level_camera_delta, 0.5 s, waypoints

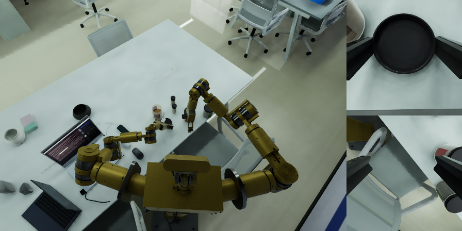R 119 1195 578, 0 100 0, -5 0 100, 90. L -37 1414 703, 26 82 51, 89 0 -45, 83. Camera 1423, 1 88 48, 100 -1 0

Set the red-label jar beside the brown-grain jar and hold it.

R500500500500499500501 L500500500500499500508
